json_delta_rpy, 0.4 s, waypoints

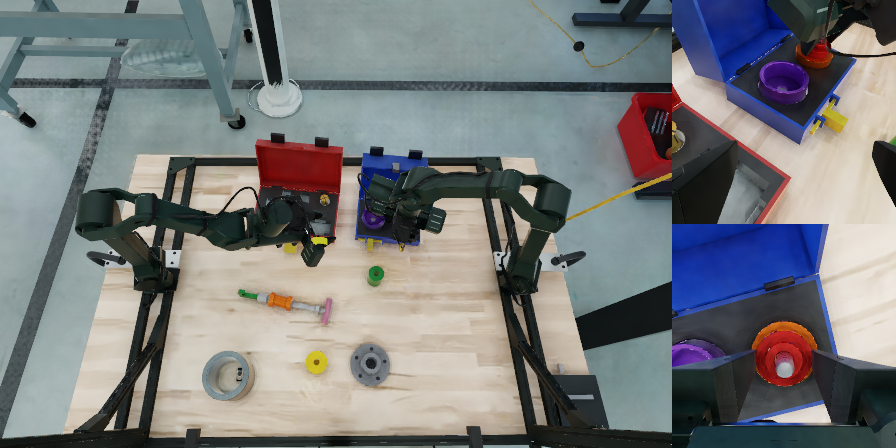R 172 -184 57, 24 -9 -97, -35 -94 0, 44. L 110 32 117, 33 -80 -50, -88 -45 14, 73. Camera -304 10 1007, 43 -1 -90, 0 -100 1

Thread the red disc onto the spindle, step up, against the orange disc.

{"right": {"position": {"x": 0.0, "y": 0.0, "z": 0.4}, "rotation": {"roll": 0.1, "pitch": -0.1, "yaw": 0.1}, "grip": 0.71}, "left": {"position": {"x": -11.2, "y": 0.7, "z": -1.5}, "rotation": {"roll": 1.5, "pitch": 3.4, "yaw": -1.0}, "grip": 0.94}}
